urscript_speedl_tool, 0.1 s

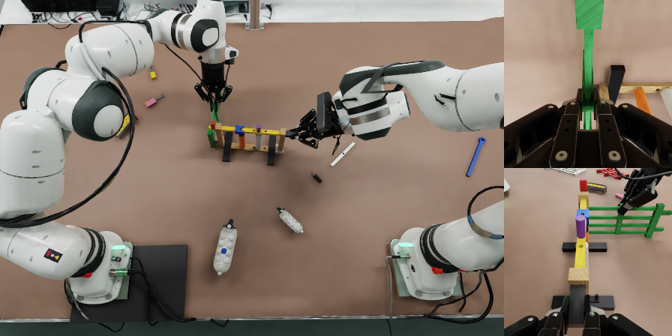R 139 909 453, -77 64 7, 8 -1 100, 19. L -139 952 583, -5 87 -49, 100 0 -9, 15. Camera 1055, 0 94 34, 100 0 0

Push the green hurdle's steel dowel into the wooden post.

speedl(in_tool([0.000, 0.000, 0.000, 0.00, 0.00, 0.00]), a=5) # right
rq_move(255) # right
speedl(in_tool([0.000, 0.000, 0.000, 0.00, 0.00, 0.00]), a=5) # left
rq_move(255) # left
